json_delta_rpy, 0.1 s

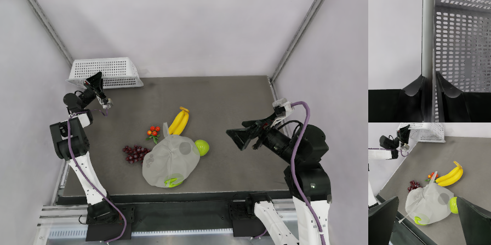R 204 -187 409, 77 63 -14, 52 -74 -43, 87. L 599 376 229, 71 -68 17, 23 -1 -97, 13. Camera -90 -1 969, 49 -2 -87, -3 -100 1

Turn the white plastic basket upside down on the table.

{"left": {"position": {"x": -0.3, "y": -0.3, "z": -0.9}, "rotation": {"roll": 0.0, "pitch": -0.2, "yaw": -0.1}, "grip": 0.00}}
